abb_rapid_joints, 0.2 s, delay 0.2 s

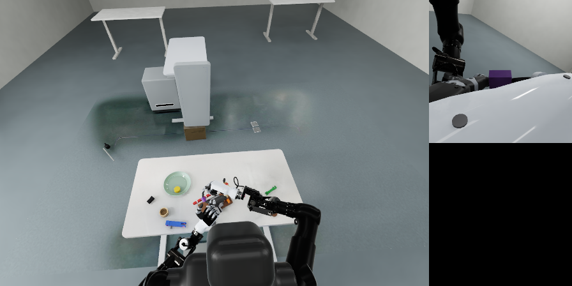R joints 78 -30 3 95 -49 -14 14, 342 83 358, -46 88 -15, 79 48 38, 22, tips -26 117 185, -32 165 206, -38 125 157, -59 130 148, -79 136 140. L joints -3 7 -47 -87 -30 -44 13, 333 82 332, 37 14 92, 54 -84 -9, 30, tips 10 116 196, 12 179 203, 23 127 151, 45 133 146, 66 138 140. Camera -45 34 1238, 65 -2 -76, -5 -100 -2
T_ROB_R: MoveAbsJ [77.8,-29.8,3.0,95.1,-49.1,-13.7,14.4], vmax, fine, tool0;
T_ROB_R: g_MoveTo 22.3;
T_ROB_R: Set_thumb [-26.4,117.2,185.3];
T_ROB_R: Set_index [-32.3,165.1,205.8];
T_ROB_R: Set_middle [-38.2,124.8,157.0];
T_ROB_R: Set_ring [-58.6,130.3,148.2];
T_ROB_R: Set_little [-78.9,136.4,140.3];
T_ROB_L: MoveAbsJ [-2.8,6.9,-46.6,-87.2,-29.6,-43.6,13.0], vmax, fine, tool0;
T_ROB_L: g_MoveTo 29.9;
T_ROB_L: Set_thumb [9.6,115.6,196.5];
T_ROB_L: Set_index [11.6,179.1,203.1];
T_ROB_L: Set_middle [22.9,127.2,150.8];
T_ROB_L: Set_ring [44.6,132.9,145.6];
T_ROB_L: Set_little [65.9,137.6,140.2];

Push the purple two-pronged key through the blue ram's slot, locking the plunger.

T_ROB_R: g_MoveTo 0.0;
T_ROB_R: Set_thumb [-26.4,117.0,185.4];
T_ROB_L: MoveAbsJ [-3.2,7.7,-47.2,-89.1,-30.0,-41.9,12.5], vmax, fine, tool0;
T_ROB_L: g_MoveTo 34.1;
T_ROB_L: Set_thumb [9.6,115.7,196.5];
T_ROB_L: Set_index [11.6,179.0,203.1];
